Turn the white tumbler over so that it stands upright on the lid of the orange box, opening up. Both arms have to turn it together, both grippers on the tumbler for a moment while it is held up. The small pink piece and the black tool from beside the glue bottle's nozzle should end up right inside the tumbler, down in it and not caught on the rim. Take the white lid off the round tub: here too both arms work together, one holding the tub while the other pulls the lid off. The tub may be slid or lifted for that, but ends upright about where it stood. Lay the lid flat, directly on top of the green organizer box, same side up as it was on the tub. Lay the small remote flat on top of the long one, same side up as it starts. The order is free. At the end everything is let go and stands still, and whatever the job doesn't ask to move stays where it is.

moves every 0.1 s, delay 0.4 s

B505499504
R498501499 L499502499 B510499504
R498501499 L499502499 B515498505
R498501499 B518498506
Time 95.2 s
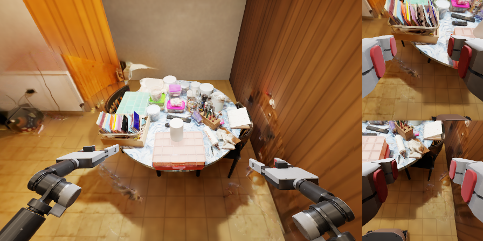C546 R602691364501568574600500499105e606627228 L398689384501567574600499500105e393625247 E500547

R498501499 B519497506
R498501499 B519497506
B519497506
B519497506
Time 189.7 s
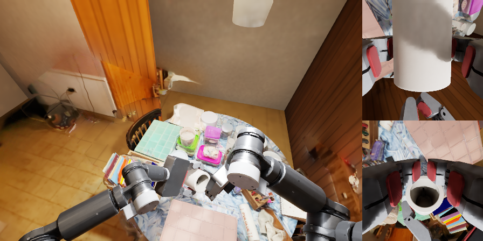C545 R532679326494599509423501436020e579604283 L516691348550580532539446575086e423609269 E500547

L500500500500500500507
L500500500500500500507
L500500501500500500507
L499500500500500500507
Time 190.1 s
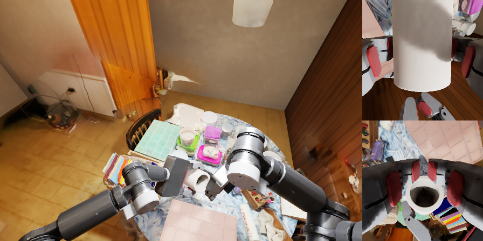C545 R532679326494599509423501436021e579604283 L516692348550580532539446575086e423609269 E500547

L500500500500500500507
L500501500500500500507
L500500500500500500507
R505500494 L500500500500500500507
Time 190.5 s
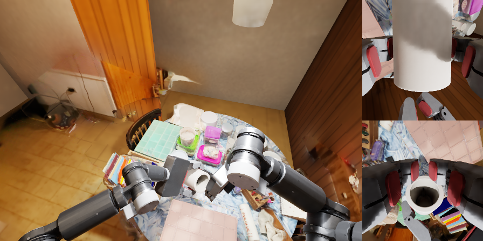C545 R532679326494599509423501436024e579604283 L516691348550580532539446575086e423609270 E500547

R510500488 L500500500500500500507
R524499485499498500540 L500500500500500500507
R536496485499496499540 L500500500500500500507
R547491497500492499540e520509492 L498493503500499499507e493500505
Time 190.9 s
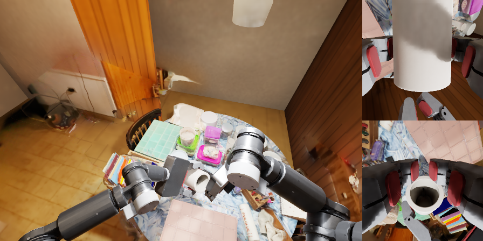C545 R532679326493599509423501436025e580604282 L515692348550580532539446575086e423609270 E500547

R555487506500488499540e524503499 L495487506500499499507e491500507
R560486514499488498525 L488475513500498499507
R562483521499486498508 L484464518500496499507
R564482523499486498500 L482456522500495498507
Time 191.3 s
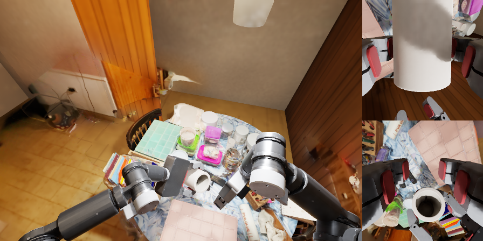C545 R544677321494600508427501432072e587608280 L516691348550580533538446575086e422609270 E500547

R565482523499486498500 L480452524500494498507
R564482522499486498500e534478511 L480452524500494498507
R565481522500487498500e532476509 L480451524500494497507e489486521
R563481522500487498500 L479451524500494497507e487483523
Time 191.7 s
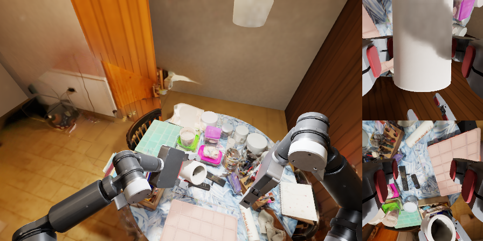C545 R570670327495600505443501418106e602605283 L510679354550580534535445576086e419608274 E500547

R565481522499486498500 L478450526500495498507
R563482521499487498500 L480451525500495498507
R561484519499488497500 L480451525500494498507
R547487514499491498500 L480452523500495498507
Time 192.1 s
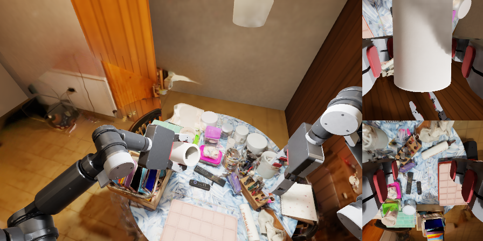C545 R597663337497600503463501407106e617594288 L501658363549578538525445580086e416602281 E500547

R533490510499494499500 L480453523501495498507
R518495506500496499500 L484462519500496498507
R506498502 L489473513500497498507e491480512
L494484508500498499507e491488508
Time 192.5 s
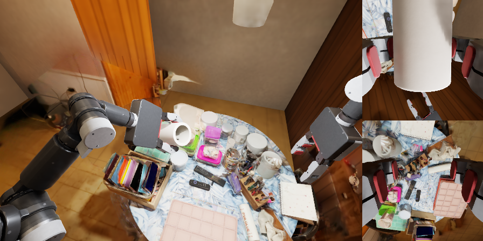C545 R623655345500600501483501401106e629580291 L492637374548577542517445582086e413593289 E500547

L497494504501499500507
L499499501500500500507
L500500500500500500507
L500500500500500500507
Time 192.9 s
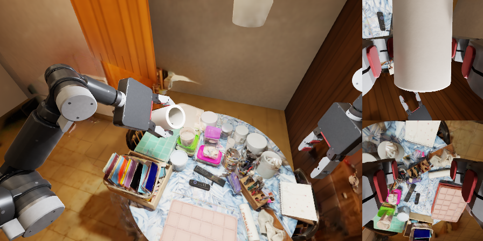C545 R630653348501600500488501401106e632574292 L486623380548575545511444582086e411584295 E500547

L500500500500500500507
L499500500500500500507
L500500500500500500507
L500500500500500500507
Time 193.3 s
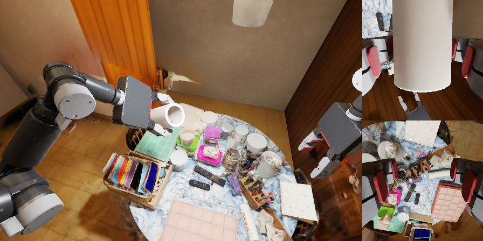C545 R630653348501600500487501401106e631575292 L486622381548575545510444582086e410584296 E500547

L500500500500500500507
R500507500e500506501 L500507500500500500507e501506500
R500514500e500513501 L500514500500500500507e501513500
R499516500e501517502 L500517499500500500507e500517502
R499516500e502519503 L499518499500500500507e500520504
R500518500e502521502 L500518500500500500507e501521504
R500518500e502520502 L500518500500500500507e501519504
R500518500e501519501 L500518501500500500507e501518503
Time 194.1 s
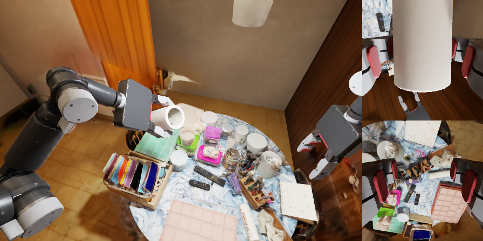C545 R630657348501600501488501401106e631577292 L486626381548575545510444582086e410586295 E500547

R500517499e502518502 L499517500499500501507e501518504
R500519500e502520502 L500517500500500500507e501520504
R500518501e501519502 L501517500500500500507e500522502
R499517500e502519502 L500517500500500500507e500520503
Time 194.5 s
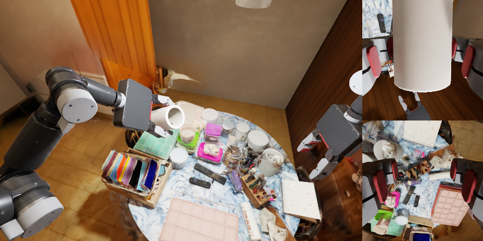C546 R629660343501600501488501401106e630581287 L485629376548575545510444582086e409590290 E500547

R500518500e503520502 L500518501500499500507e500523503
R501518500e502520502 L499518500500500500507e500521502
R501518500e501519501 L499518500500500500507e499520501
R499517499e502518502 L500517500500500500507e500520503
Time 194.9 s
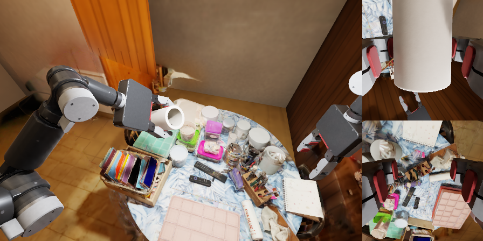C546 R632660343501600501489501401106e634580287 L488629375548576545510445583086e413589289 E500547

R500518500e502520502 L500518500500500500507e500522503
R501518500e500519502 L500518500500500500507e500520502
R500518500e500518501 L500518500500500500507e500519501
R499517500e501517502 L499517500500500500507e500519502
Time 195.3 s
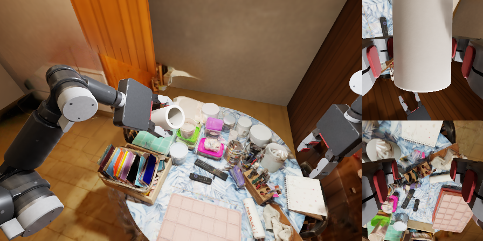C546 R630660345501600500489501401106e632580289 L486629376547576545510444583086e411589290 E500547

R500519500e501519502 L500517501500500500507e500521502
R500517500e502519502 L500517500500500500507e500521503
R500518500e502520502 L500518500500500500507e500523503
R500518500e502519502 L500518500500500500507e500521502
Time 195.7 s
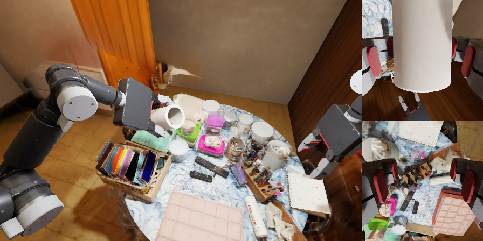C546 R627662342501600500488501401106e629582287 L484631375548576545511445583086e408591290 E500547

R500518500e501518502 L499518500500500500507e499520501
R500518500e500517501 L500518500500500500507e499519500
R500516500e500517502 L500517500500500500507e500519502
R501518501e500519502 L500518500500500500507e500521501
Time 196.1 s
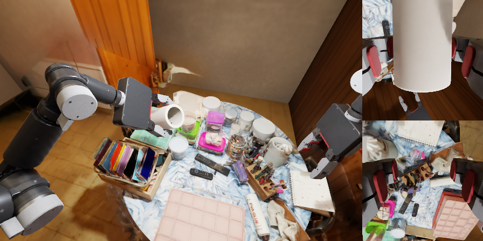C546 R631661341501600500489500401106e633582286 L487630374548576545510445583086e412590288 E500547

R500518500e500518501 L499517500500499500507e500519501
R499516499e502517502 L500516500500500500507e500519502
R500518500e501519502 L500518501500500500507e500521502
R501518501e500518502 L500518500500500500507e500520501
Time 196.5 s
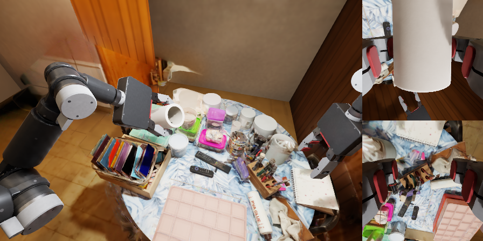C546 R631659343501600501488501401106e634580288 L488628376548576545510445583086e412589291 E500547

R500518501e500517501 L500518500500500500507e499519500
R499517499e501517501 L500518499500500500507e500519501
R500518500e501519501 L500518500500500500507e500521501
R500516500e502518502 L499517499500500500507e500520503
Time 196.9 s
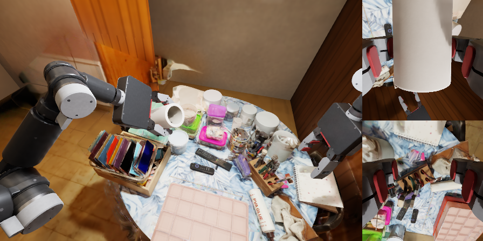C545 R633657346501600500489501401106e635577290 L489626378547576545510445583086e414586292 E500547

R500518500e502520502 L499518501501500500507e500521503
R500518500e501519501 L500518500500500500507e500520502
R499517500e502519502 L500517500500500500507e501518504
R500519500e502520502 L500518500500500500507e501521504
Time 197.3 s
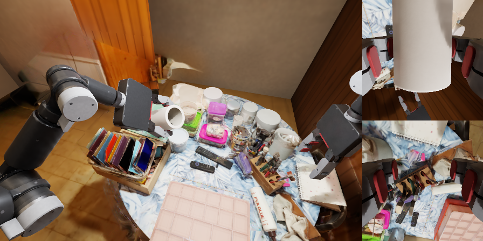C546 R633660344501600501489501401106e636580288 L489629375547575545509445583086e415589288 E500547

R501518500e501519502 L500518500500500500507e501519503
R500518500e500518502 L500517501500500500507e500518502
R499517500e501518502 L500517500500500500507e500518503
R501518500e501519502 L500518500500500500507e500521503
